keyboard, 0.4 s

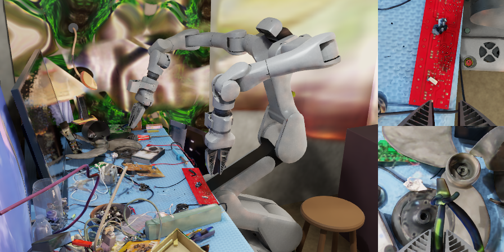R -269 686 1897, -40 90 -20, -53 -5 84, 12. L 96 686 1405, -6 98 16, 93 0 38, 27. Camera 817, 0 34 94, 100 0 0

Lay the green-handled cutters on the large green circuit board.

R> a19 f3 w55 i1 e9 j1 x12
